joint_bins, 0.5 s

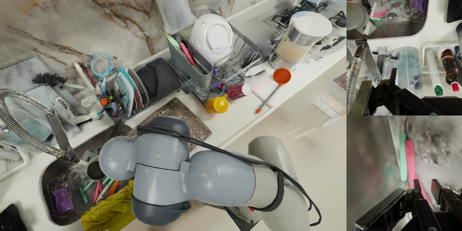R joints 55 54 -17 -104 -52 176 18, 506 143 90, 43 5 -90, -89 17 -42, 23. L joints 5 -63 5 -159 2 125 9, 346 352 594, 48 2 -88, 2 100 3, 88. Camera 131 -47 1014, 36 -26 -90, -58 -81 0

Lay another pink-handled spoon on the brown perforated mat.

127 128 129 129 128 128 129 67 128 128 128 128 128 128 128 254
